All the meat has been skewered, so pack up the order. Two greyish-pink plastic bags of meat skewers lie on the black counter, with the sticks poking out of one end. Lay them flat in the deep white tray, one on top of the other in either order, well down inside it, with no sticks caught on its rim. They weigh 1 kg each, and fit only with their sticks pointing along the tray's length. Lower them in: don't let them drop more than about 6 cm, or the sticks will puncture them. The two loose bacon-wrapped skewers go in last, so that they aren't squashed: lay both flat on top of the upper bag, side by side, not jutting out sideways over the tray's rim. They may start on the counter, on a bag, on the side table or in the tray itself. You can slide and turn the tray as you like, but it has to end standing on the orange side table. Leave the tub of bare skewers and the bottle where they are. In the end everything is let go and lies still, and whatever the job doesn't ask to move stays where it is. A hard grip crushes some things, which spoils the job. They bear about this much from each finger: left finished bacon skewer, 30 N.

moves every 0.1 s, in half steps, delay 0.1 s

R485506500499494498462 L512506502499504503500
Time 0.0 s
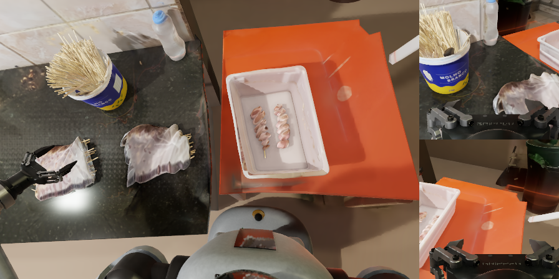C572 R617687289476556579595497531102e604651145 L353687299544558569587493450102e369656172

R471510499497488497463 L523512504498508505500
R438524497493474494473e523452510 L550524506493516509500e489458500
R415532498492464490491e534440519 L570534508490522513500e483444505
R392542494487456488500 L591544511487528516500
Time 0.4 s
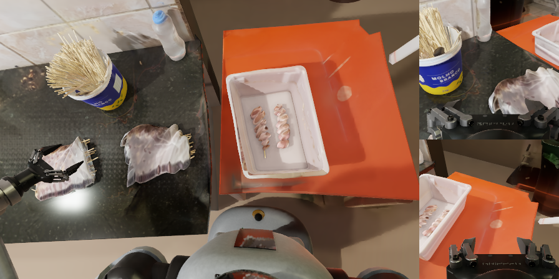C572 R609690289468559574590494543066e607647147 L359691300546562564583496445102e368652172

R381544494486450486500 L600548511486530519500
R375542495487448488500 L606548511486532519500
R376544492487448488500 L605548509485532517500e470456544
R376546492488448487500 L603548510485532517500e469456556
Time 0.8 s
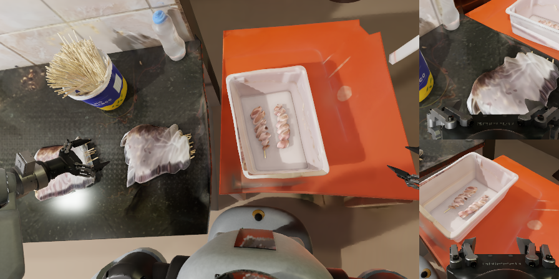C572 R585699287452569554569492572065e618639158 L378701303548574547570500429102e363645179

R375544490488448487500 L603548508486532519500
R375544490487448488500 L601548509488532518500
R375544490487446488500 L603548508487532516500
R377546489487446488500 L591544506487528516500
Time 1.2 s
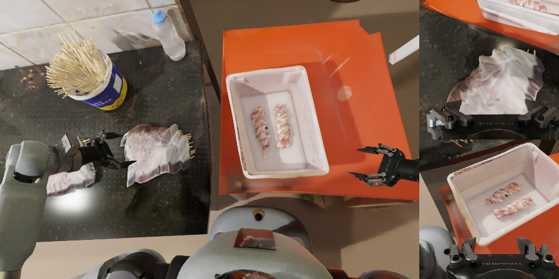C572 R560708286444578528538494592065e631636181 L399711305546584529553500415102e357639193

R378546487486448486500 L582538506489526515500
R392540490488454487500 L557528503491518510500
R403536494490458491500 L539518501494512507500
R434528497493470492500e483478634 L515510500497506503500
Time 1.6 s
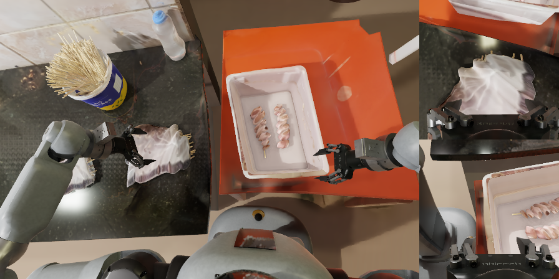C572 R537717284446584501504501600065e637635216 L414718307541590516539498408102e353636209

R458518498495480493500e482472594 L508504499
R484508502498492496500
R494502502
hold
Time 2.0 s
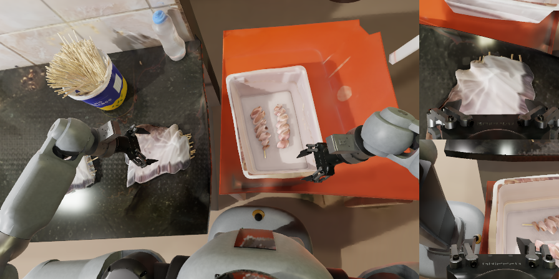C572 R529720283449586492492504600065e635632234 L415719307541590514537498407102e353636211

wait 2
R502512499501500497490 L513504501
R502522499500498496490 L525508503502500499500
R501546491500498489493 L555516502501500497500
R503564490501498487500 L574522500500500496500
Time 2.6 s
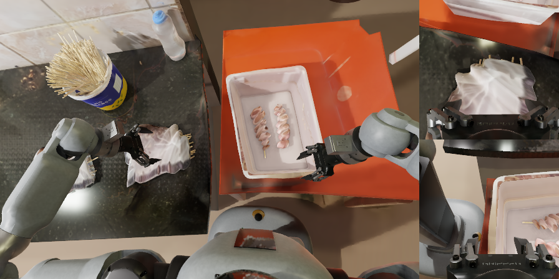C572 R529723283451587493492503600057e634632236 L419720308541590516538499408102e353636214

R500570483499496487500 L590528498500502496500
R500570485499496487500e481488553 L591532500500502496500
R501560491500498489500e480482551 L575540498500502496500
R505546496501498491500 L553546498
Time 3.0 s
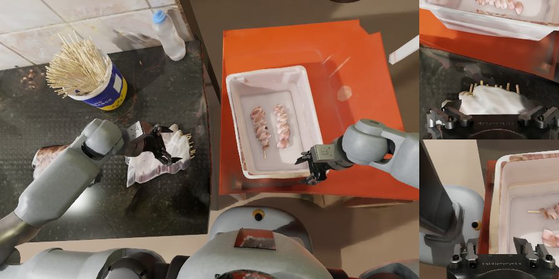C572 R530737282459591493491503600056e631632244 L436726309544588517538498408102e353635223

R501530497 L526546496
R501522497498498496500 L513544495
R499512498499500498460e489480522 L501534497
R500504500500500500460e492474516 L499522498
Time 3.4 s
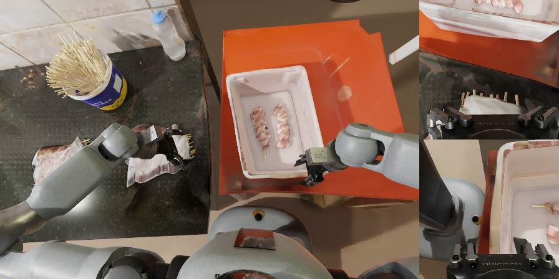C572 R530743281462592493490504599050e629632249 L441735309545588516538498407102e354635230

R503500501499498498460 L498510501499500498460
R500500500500500500475 L500504500499500498460
R499500498500500500478 L500500500500500500460
R501500497500500500478e499492503 L498500501500500500460
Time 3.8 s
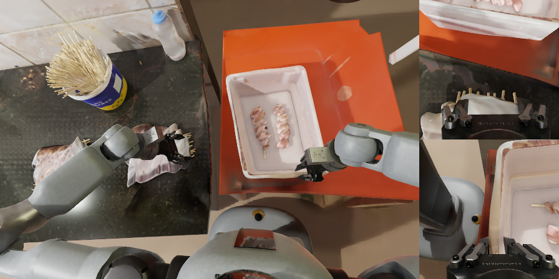C572 R530743282463593493490504599023e628628251 L441737309545588516538497407075e354635231

R499500498500500500478 L500500500500500500460
L500500500500500500460
hold
hold
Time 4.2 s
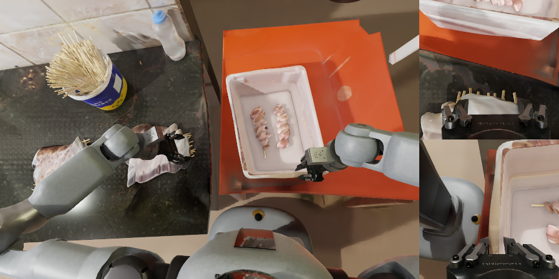C572 R530743282463593493490503599023e628627250 L441737309545588516538497407075e354635231

R507498491499496498490
R516494485501494497490
R535490475500490496490
R550488469500486494490e512468465
R565488474501482491490e512466461
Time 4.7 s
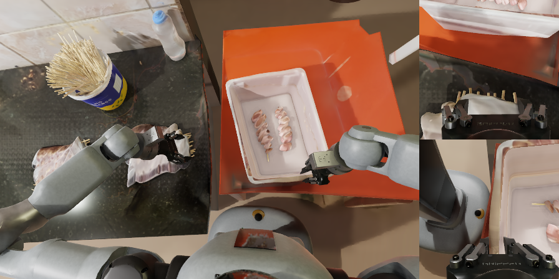C572 R536742278466594491484503599023e629626247 L441737309545588516538497407075e354635231

R576490480503476490490
R579492494503476490490
R579492505503476492490
R582494521503476492490
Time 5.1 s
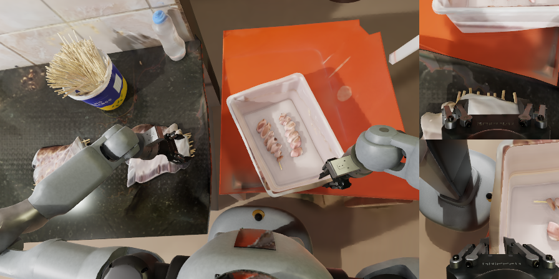C572 R551740274475596487467504594022e632621239 L441737309545588516538497407075e354635231

R583496529503476492490
R581496541505476491490 L500500496
R576496545506476493490 L503500490500502500490
R573494552506474493490 L512498465502508499490
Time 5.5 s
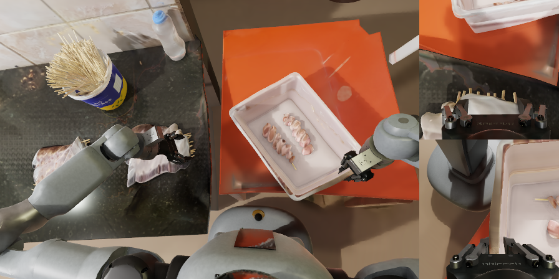C572 R568739281483598486446503584022e633619235 L441737308545588516537498407075e354635229

R571494558503476492490 L521498444501512497490
R566494566505476491490 L538498418500518496490
R563494571506474493490 L551496406500522494490
R555494577506474493490 L565496400499520492490
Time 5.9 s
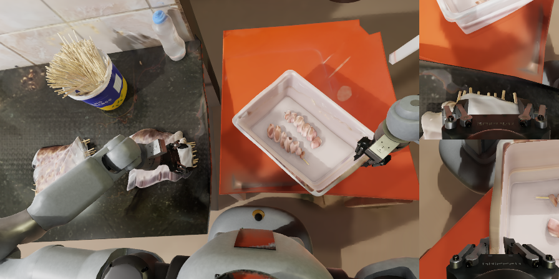C572 R581739292490598486431503572022e631616239 L447737295548587512526499403075e353635225

R550494581508476493490 L574496405499520492490
R542492587509476494490 L587496415499518492490
R537492586509476494490 L594494428499516492490
R528492590509474494490 L595494442499512492490
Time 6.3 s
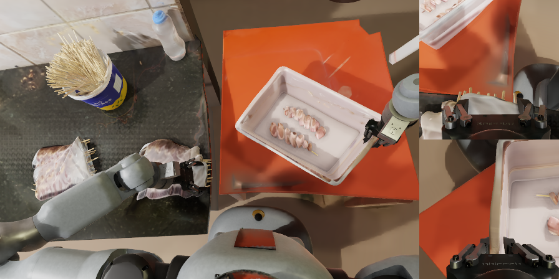C572 R588738306495599488420503560022e628614247 L460737281552585507516498401075e353635226

R522494591509476494490 L592494454499510492490
R512494592509476494490e473506550 L570494470500506494490e519482583
R503494592509476494490e473508550 L548494480500504496490e518474570
R487494591509478496490 L520496492499502498529
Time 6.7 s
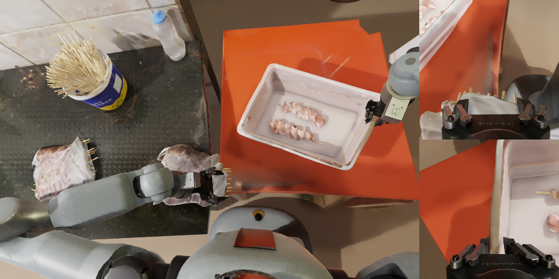C572 R591737325501600493409504541022e621614258 L476737273556583504511497401074e356634240

R480496588510480498490 L511494495499502498529
R474500580510482498490 L504496498502500499525
R470502570509486496490 L502498499500500500509
R475500549507490497490
